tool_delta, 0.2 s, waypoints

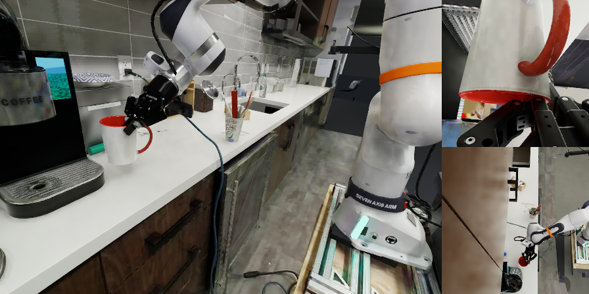R -217 192 508, -47 60 -64, 85 10 -52, 10. Camera 554, 4 40 92, 100 -9 0

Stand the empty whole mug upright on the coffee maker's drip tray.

R473492523490499497490
